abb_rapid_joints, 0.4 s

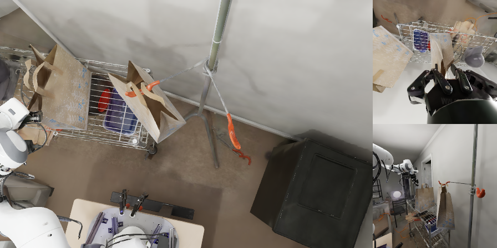R joints 43 0 0 -99 -11 116 37, 486 409 410, 33 8 -94, -18 98 2, 45. Camera 417 -183 1469, 14 3 -99, 21 -98 0
MoveAbsJ [43.5,-0.3,0.0,-99.0,-10.8,115.5,37.5], vmax, fine, tool0;
g_MoveTo 45.1;

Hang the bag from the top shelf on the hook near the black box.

MoveAbsJ [44.4,4.9,0.8,-94.2,-12.0,113.2,41.6], vmax, fine, tool0;
g_MoveTo 44.7;
